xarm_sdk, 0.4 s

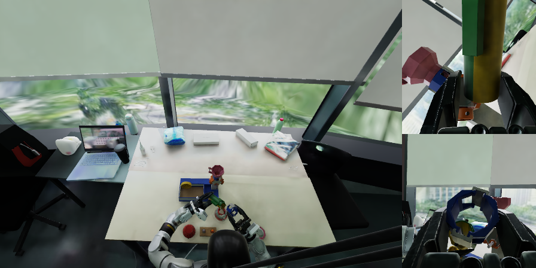R 240 -51 242, 68 60 43, 64 -76 5, 40. L 329 24 172, 49 -83 26, -32 -44 -84, 29. Camera -73 66 1016, 70 4 -71, 6 -100 0
right.set_servo_cartesian([239.9, -51.0, 242.2, 6.7, -64.2, -146.0])
right.set_gripper_position(413)
left.set_servo_cartesian([329.1, 24.0, 172.3, -72.8, -28.7, -158.3])
left.set_gripper_position(301)

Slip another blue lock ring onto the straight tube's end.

right.set_servo_cartesian([239.3, -33.8, 237.2, 5.8, -62.0, -144.1])
right.set_gripper_position(0)
left.set_gripper_position(0)
